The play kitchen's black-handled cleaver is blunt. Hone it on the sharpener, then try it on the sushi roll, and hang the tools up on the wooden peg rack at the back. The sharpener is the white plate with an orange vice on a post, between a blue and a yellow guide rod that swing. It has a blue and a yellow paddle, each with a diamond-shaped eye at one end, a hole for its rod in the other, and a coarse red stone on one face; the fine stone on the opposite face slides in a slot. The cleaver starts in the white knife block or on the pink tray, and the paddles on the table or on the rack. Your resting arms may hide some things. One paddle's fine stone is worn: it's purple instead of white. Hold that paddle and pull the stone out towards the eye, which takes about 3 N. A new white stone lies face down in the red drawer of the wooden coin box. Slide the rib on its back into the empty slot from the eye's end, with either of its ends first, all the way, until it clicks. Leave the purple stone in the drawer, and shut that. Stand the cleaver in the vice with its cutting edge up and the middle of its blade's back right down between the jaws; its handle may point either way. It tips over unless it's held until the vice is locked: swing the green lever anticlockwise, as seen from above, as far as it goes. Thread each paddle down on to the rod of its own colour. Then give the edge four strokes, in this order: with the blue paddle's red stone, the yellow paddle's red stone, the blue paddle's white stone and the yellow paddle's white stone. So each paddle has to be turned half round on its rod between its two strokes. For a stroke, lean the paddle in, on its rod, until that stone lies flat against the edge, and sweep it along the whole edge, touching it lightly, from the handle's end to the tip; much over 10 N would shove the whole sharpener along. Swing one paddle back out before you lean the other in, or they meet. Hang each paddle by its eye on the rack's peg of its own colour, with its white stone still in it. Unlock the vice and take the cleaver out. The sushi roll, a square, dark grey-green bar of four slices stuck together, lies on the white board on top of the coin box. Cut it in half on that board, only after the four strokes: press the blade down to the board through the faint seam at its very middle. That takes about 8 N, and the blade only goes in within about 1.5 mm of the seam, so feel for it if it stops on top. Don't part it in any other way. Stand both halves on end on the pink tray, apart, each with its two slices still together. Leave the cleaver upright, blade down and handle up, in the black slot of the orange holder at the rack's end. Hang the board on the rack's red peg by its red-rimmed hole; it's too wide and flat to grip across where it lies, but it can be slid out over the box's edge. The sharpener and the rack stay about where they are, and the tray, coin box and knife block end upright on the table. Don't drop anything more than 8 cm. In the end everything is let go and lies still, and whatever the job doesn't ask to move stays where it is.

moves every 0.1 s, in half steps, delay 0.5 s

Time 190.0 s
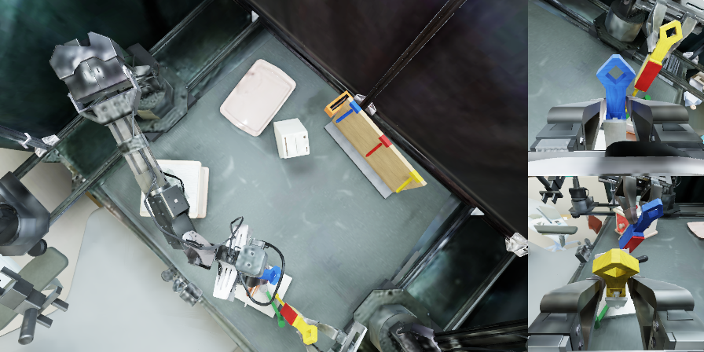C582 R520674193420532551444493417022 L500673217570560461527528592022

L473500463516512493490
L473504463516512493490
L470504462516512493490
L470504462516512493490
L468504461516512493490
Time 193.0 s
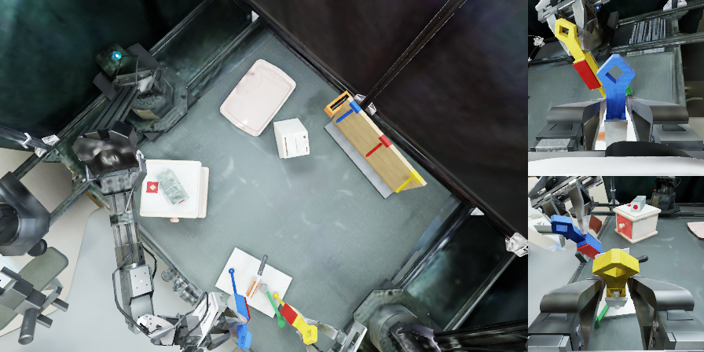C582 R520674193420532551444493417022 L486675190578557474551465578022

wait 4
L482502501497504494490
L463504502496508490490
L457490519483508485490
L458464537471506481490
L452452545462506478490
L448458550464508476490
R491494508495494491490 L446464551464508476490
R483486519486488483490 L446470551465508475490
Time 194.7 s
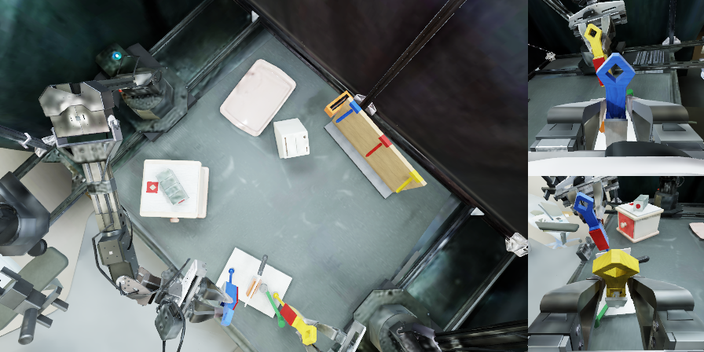C582 R519673193420535548447495415022 L478673202586532461547479586022

R474482528479504492490 L450500555467508477490
R471482530476506492490 L462500536479506484490
R469482535476506489490 L473498515492504488490
R464484543472506485490 L482500504500502494490
R459486547468506484490 L487500501
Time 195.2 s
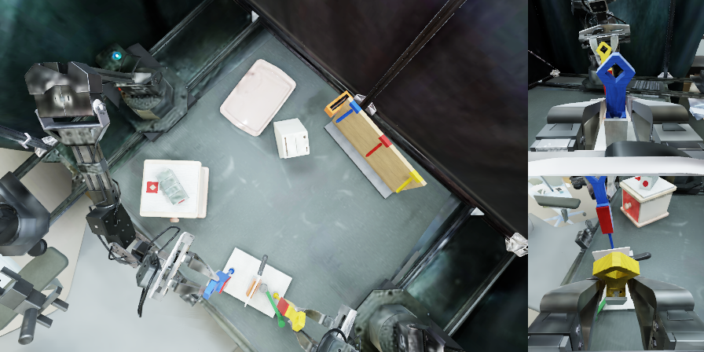C582 R514672199425555537451491413022 L471672214588504453547496588022

R461488548468506484490 L489502503
R464490543473506487490 L489502503
R468486536479504490490 L490502501
R477482525489502497490 L493500501
R481482521493502498490 L496500498
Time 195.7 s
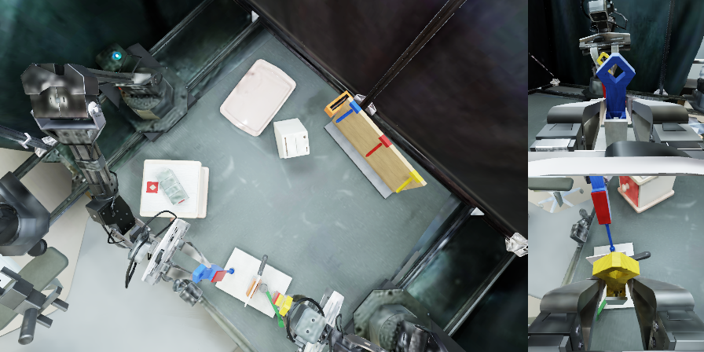C582 R509672206435570528447484417022 L466672219588492452548503588022

R480482519493500498490
R481484521493500498490
R481482521494500500490
R483480519494500500490
R484480518496500501490
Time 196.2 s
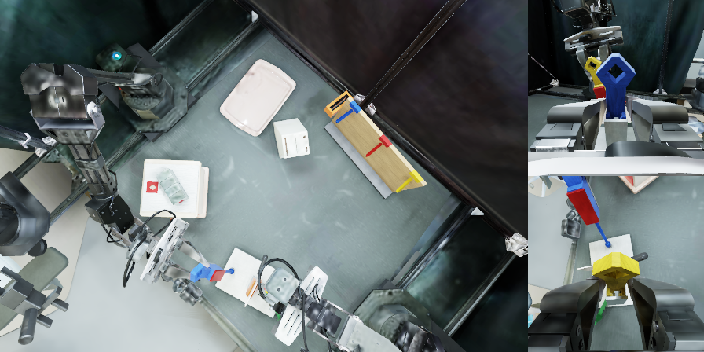C582 R504675214446583516441476423022 L465672220587491452548502587022

R483480519497502500490 L497500497
R485478517 L496500498
R488476511
R491474511504500507490
R493472510504500507490
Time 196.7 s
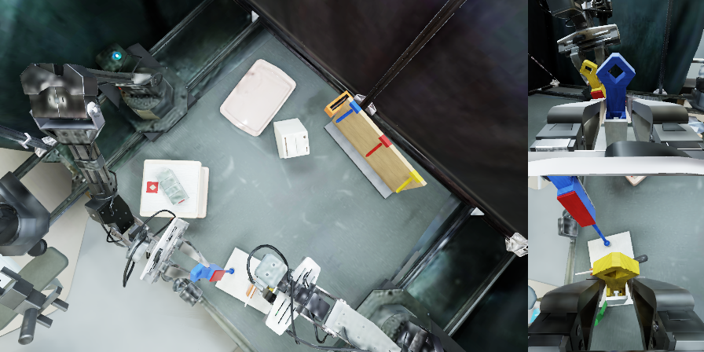C582 R501676217451587509439474425022 L465672220587491452548502587022

R491472508504500507490
R491472508504500507490
R493476507504500507490
R497482506503500506490
R498486504
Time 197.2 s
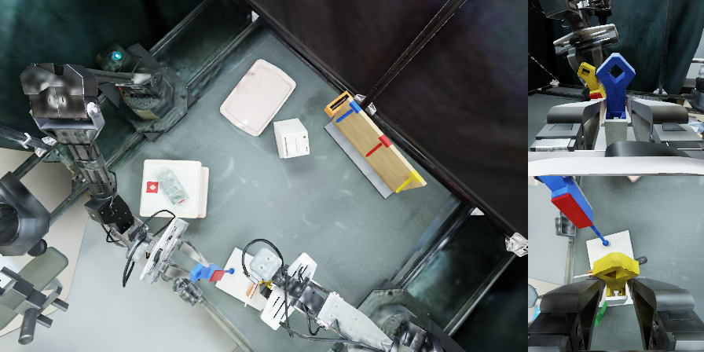C582 R500677218453588507438474426022 L465672220587491452548502587022

R498490504
R497494500
hold
hold
R494500503500500497490
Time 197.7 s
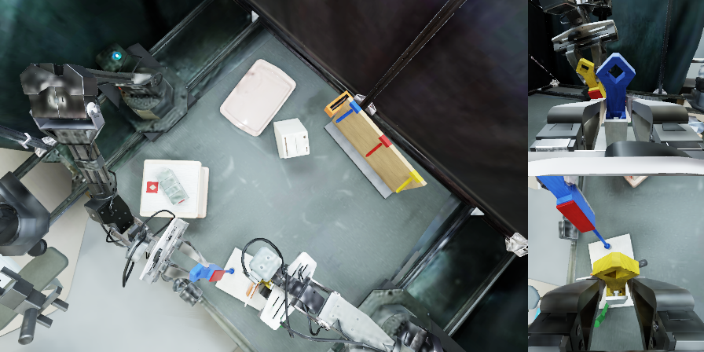C582 R500675218452587508439473426022 L465672220587491452549502587022

R491508503497500494490
R487516504495500491490
R486522502495502489490
R490520501496502490490
R494516497497500494490
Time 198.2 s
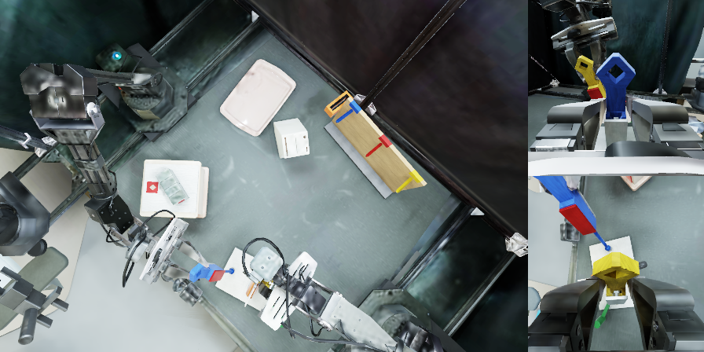C582 R499673219450586509439473425022 L465672220587491452549502587022

R497514497
R499514496
R499514496
R497514497
R500500500500500500490
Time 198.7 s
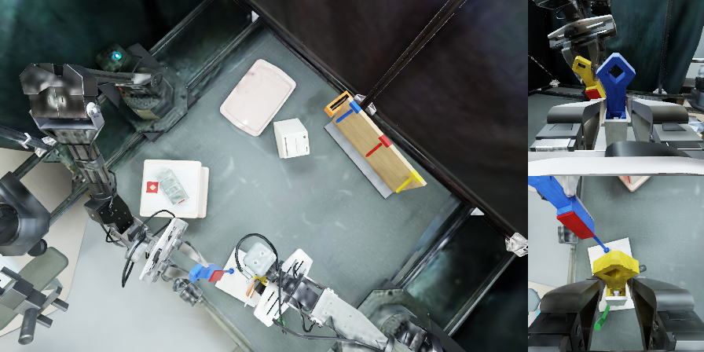C582 R497674220453588508437474426022 L465672220587491452549502587022

R500500500
hold
hold
hold
hold
hold
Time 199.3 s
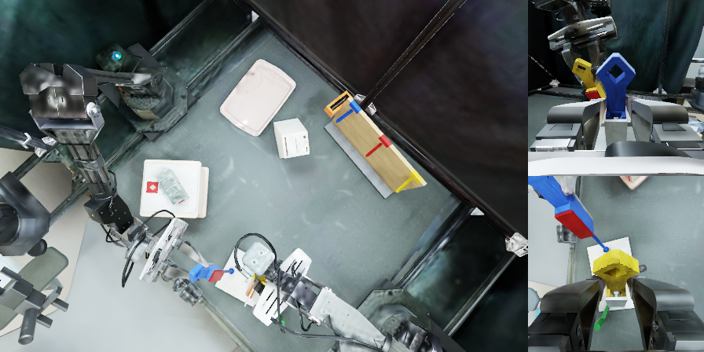C582 R497675220454588508437474427022 L465672220587491452549502587022

hold
R496498490504498496490
R491498481509494492490
R485496473512492489490
R481498471514490489490
R482504473514490489490
R481508474516490488490
R481510474516490488490
R481508474514490489490
R481506471514490489490
R481506468513490488490
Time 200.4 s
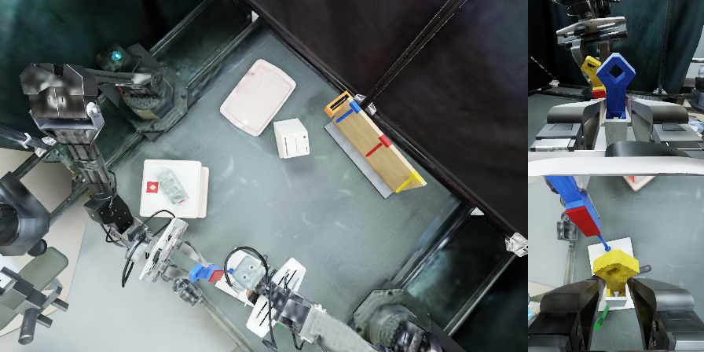C582 R495674216458590513439483423022 L465672220587491452549502587022

R481504466513490488490
R484504466513490488490
R483504464516490488490
R483508464516490488490
R484512466513490488490
